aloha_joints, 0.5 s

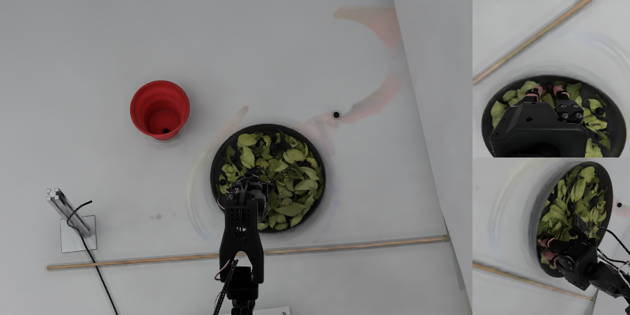R joints 10 19 17 28 64, 207 -38 22, -6 -3 -100, 59 81 -7, 17. Camera -146 27 1358, 33 -4 -94, -12 -99 0
[0.172, 0.328, 0.304, 0.481, 1.121, 0.14]

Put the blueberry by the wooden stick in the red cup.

[0.182, 0.370, 0.279, 0.449, 1.111, 0.07]
